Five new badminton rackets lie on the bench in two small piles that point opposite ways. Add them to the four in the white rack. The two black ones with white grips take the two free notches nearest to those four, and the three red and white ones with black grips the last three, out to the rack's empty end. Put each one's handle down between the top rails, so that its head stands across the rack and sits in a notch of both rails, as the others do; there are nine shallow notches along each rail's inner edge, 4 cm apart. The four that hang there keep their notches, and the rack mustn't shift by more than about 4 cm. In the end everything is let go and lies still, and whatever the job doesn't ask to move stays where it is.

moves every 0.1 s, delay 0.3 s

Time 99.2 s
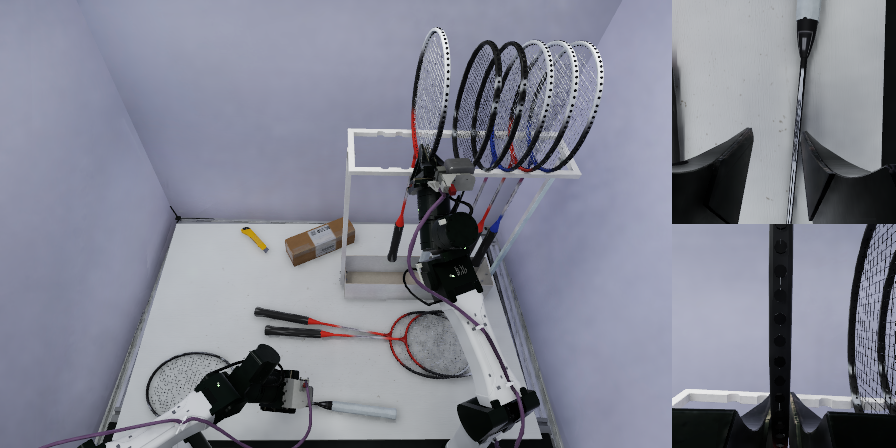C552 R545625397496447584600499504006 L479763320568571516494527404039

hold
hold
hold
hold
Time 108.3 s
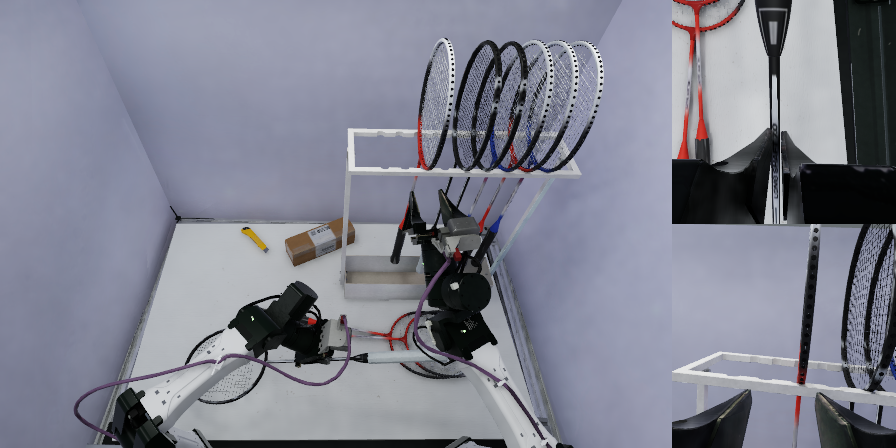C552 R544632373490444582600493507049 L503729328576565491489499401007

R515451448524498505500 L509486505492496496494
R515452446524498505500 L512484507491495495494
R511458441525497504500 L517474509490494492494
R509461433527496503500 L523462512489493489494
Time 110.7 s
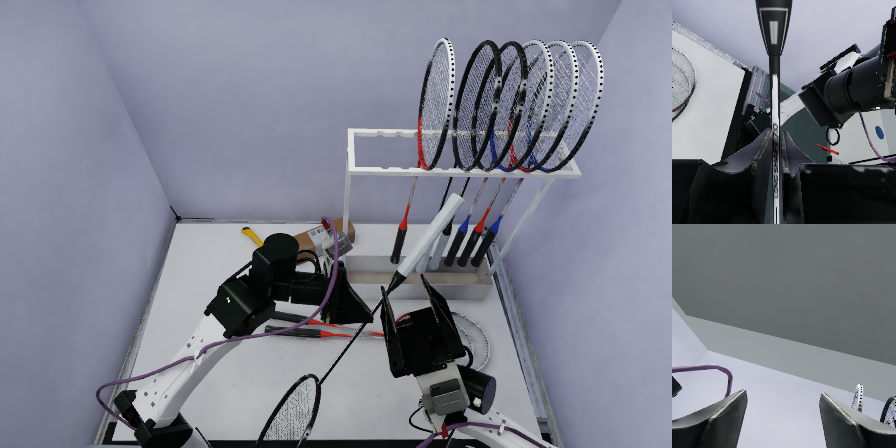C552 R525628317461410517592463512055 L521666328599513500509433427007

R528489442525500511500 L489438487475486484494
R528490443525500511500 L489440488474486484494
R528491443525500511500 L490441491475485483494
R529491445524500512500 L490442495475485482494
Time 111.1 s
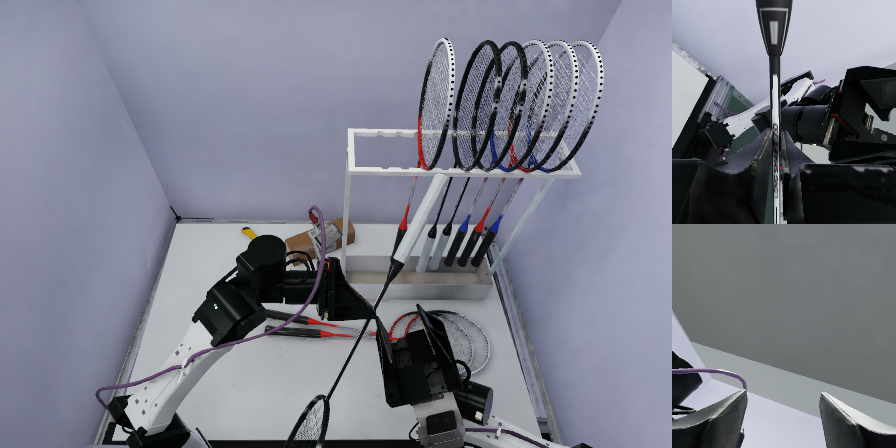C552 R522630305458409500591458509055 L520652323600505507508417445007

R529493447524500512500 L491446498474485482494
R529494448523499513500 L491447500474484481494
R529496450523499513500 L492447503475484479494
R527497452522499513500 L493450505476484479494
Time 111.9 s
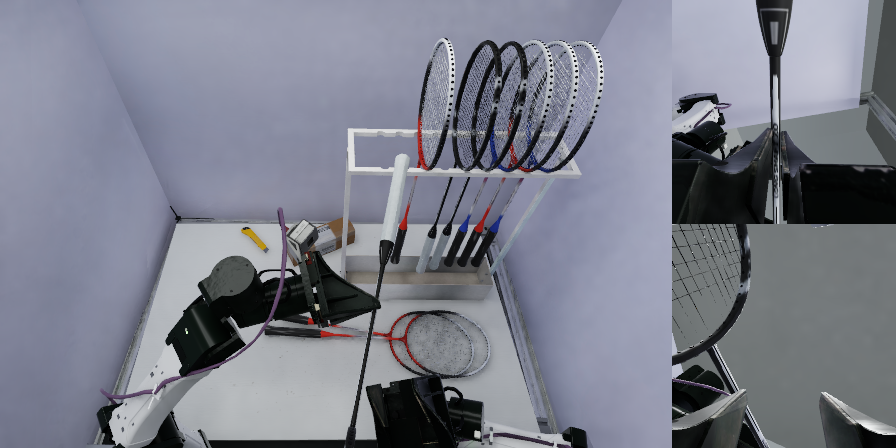C552 R519634281459416465590456501055 L518627316595487528490401487007

R526494475511500512500 L504474513487488485494
R526494479509500512500 L506478515488489487494
R526493482508500512500 L508482515490490489494
R528492484507500512500 L507484515491491490494
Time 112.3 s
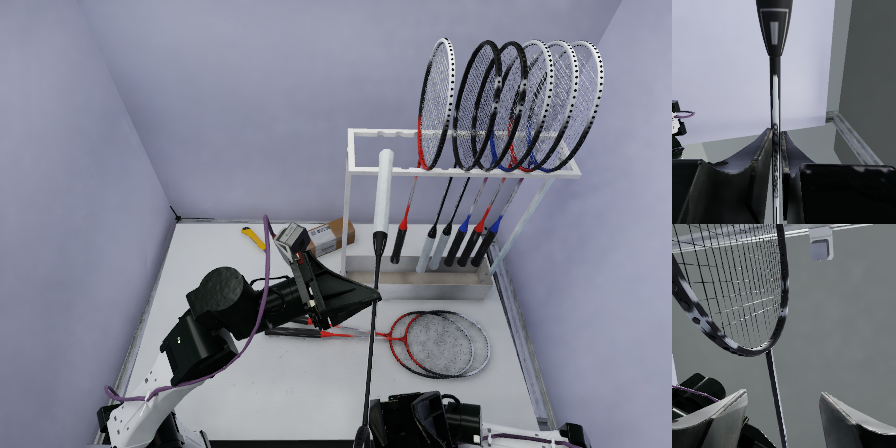C552 R518636275460419458590456499055 L517621316592481535481402495007

R529490485506499512500 L507486512492493491494
R530490486506499512500 L507487509493494491494
R528490487505499512500 L506487507494495492494
R529489489504499512500 L504489507496495493494
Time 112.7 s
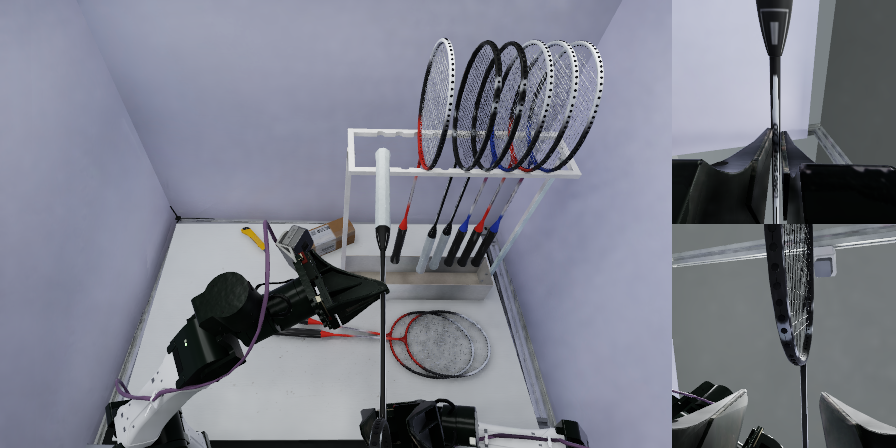C552 R517638272460421453590456498055 L519618317589478541476403501007

R530488491503500512500 L502490509497495494494
R531487493502500512500 L501492509497495495494
R531487494502500512500 L502493508497496495494
R531487494502500512500 L502493508497496496494
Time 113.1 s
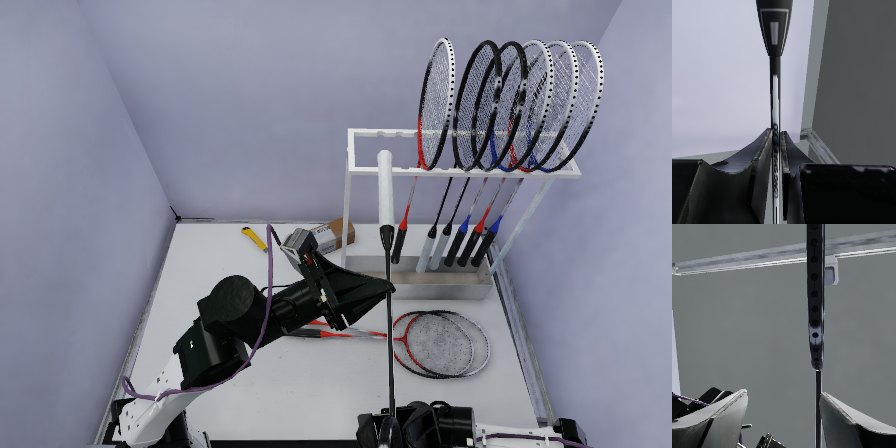C552 R515639271460423451589455498055 L521617316588477542473404503007

R531487494502500512500 L502494507498497496494
R529487495502500511500 L501496505499498497494
R524490496501500509500 L500499503
R514494498501500506500
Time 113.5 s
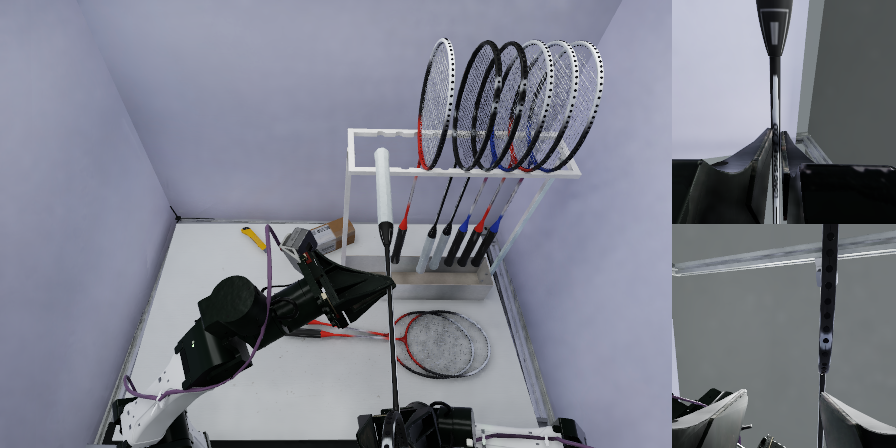C552 R517638270462422451590457498055 L521615318586475545470405504007

R504498499 L501503500
R498500501 L501504500
R497500501 L500503499
R497500501 L498500498
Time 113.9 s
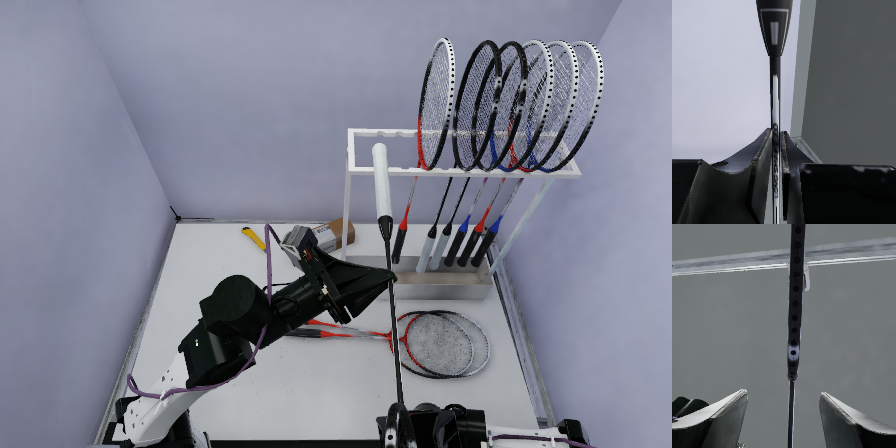C552 R525635269469420449594466497055 L521614319585473546468405504007

R497499501 L496497497
R497499501 L496496497
R498499501 L496496497
L496496498
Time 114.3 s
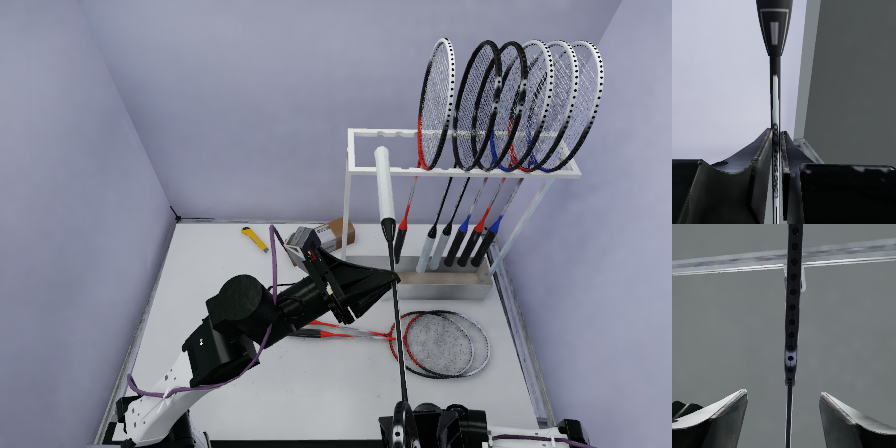C552 R525635269470420449594466497055 L522616319585475546469405505007

L496496498
L496496498
R499496497498502501500 L496496498
R498494494496504503500 L496498499
R495488488496503502500 L498500499
R491482487495503501500
R490477491495503501490 L500502501
R490476493495503500490 L502503501
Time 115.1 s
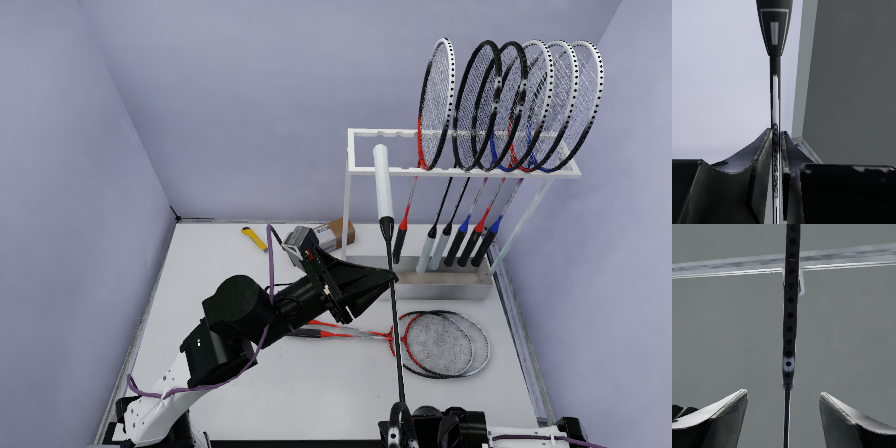C552 R525634265472419448595468498055 L521615319585473546468405504007

R492480497496503500484 L503504501
R495483498496502499490 L503504502
R495490502496502499476 L503504502
R497495504496502499482 L503504501
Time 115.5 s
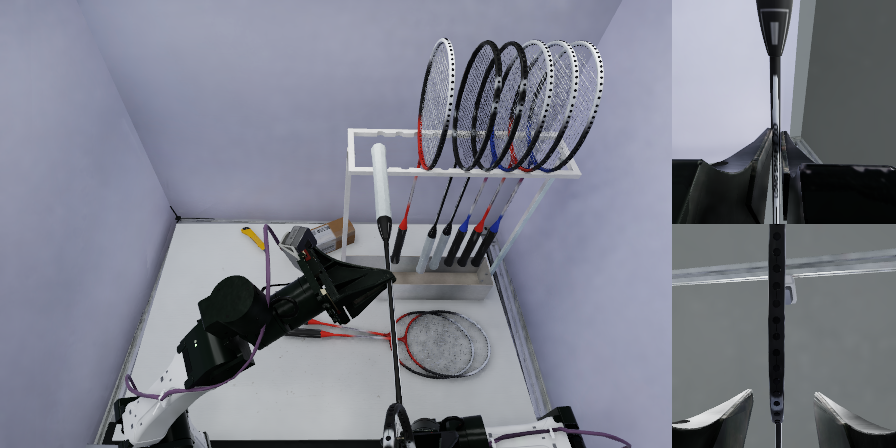C552 R523626260475418448596471499039 L521614318585473546467406504007

R498497506496502499489 L503504502
R498498506496502499500 L502503501
R499498506496502500500 L501502501
R499498506496502500500
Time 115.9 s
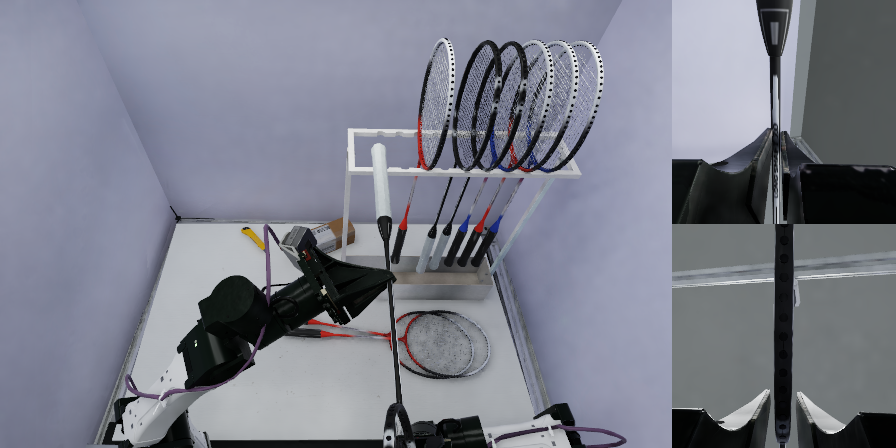C552 R522625259474419448595470499019 L521615319585473546468405504007

R500498505496501500482
R500498503497501500482
R500499502498500499492
R499500502498500499493
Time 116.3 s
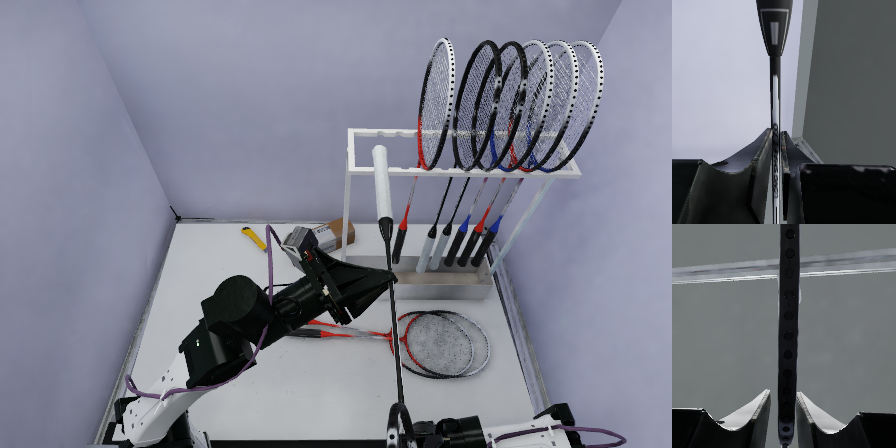C552 R522625260473418450595470498008 L521615319585474546468405505007

R499500502499500499493
R499500502
R499500502
L499498499
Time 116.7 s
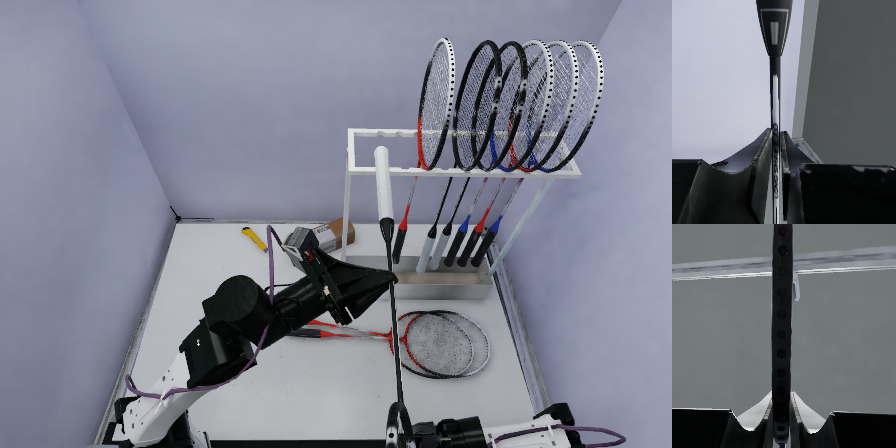C552 R522625260473417451595470498008 L521616319585474546469405505007

L499498499
L499498499
L499498499
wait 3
L499498500
hold
L500498499
L500498499
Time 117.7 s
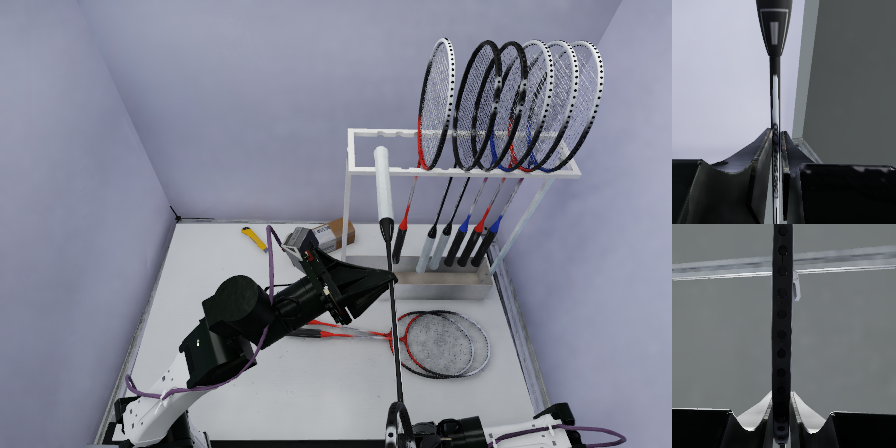C552 R522625260473417451595470498008 L521616319585475546469405505007

L500498499
L501498500
L500498500500500499528
L500498500500500500528
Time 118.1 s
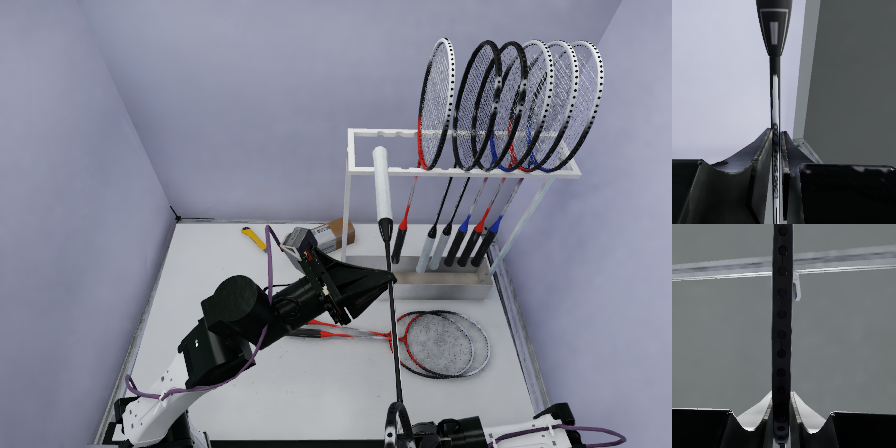C552 R522625260473417451595470499008 L521616319585475547469405505007

L501498500500500499524
R504501495503499502493 L505504501
R504500495503500502493 L506505502
R504500495503500502493 L506505502
R504500495503500502493 L505505502
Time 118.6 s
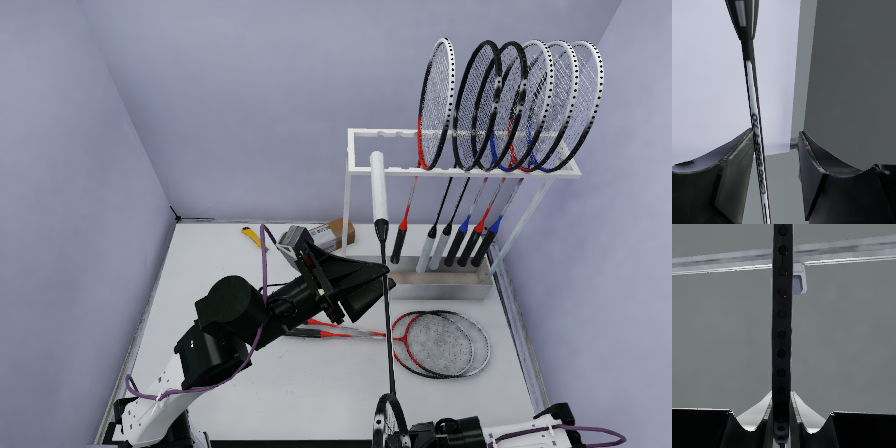C552 R520625261471416454595467499008 L520614318584473547468405503034

R503501496503500502493 L504505501
R503500496503500502493 L503505501
R503500496503500502493 L502505501
R503500495503499502493 L502505500
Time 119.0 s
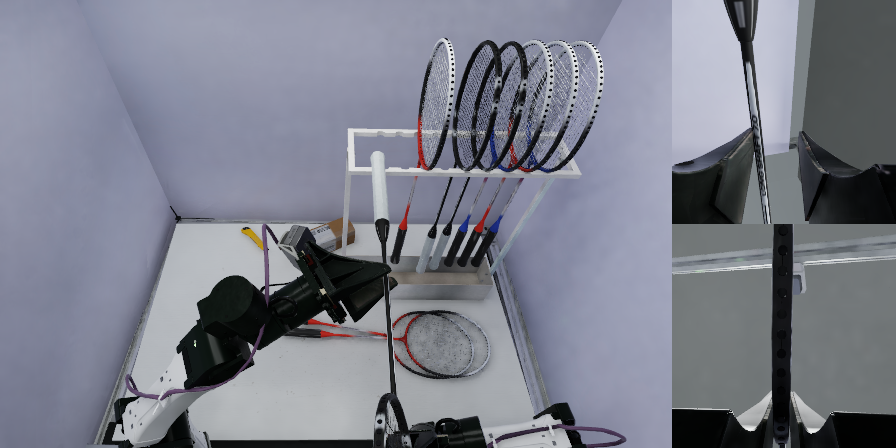C552 R520625261471416454595468499008 L521614319584472546467406503034

R503500495502499502493 L502505500
R503500496 L501505501
R502500498 L500503501
L500503502
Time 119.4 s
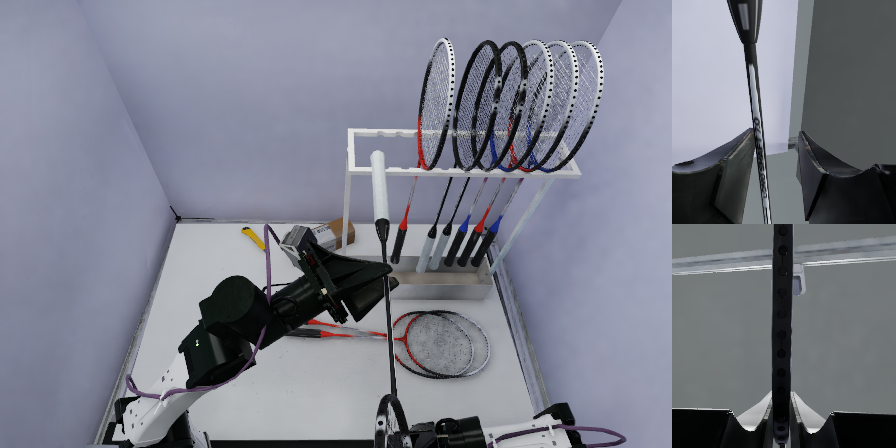C552 R521625261471417453595468499008 L521614318584472546467406504034

L500503501
L499502501
hold
hold
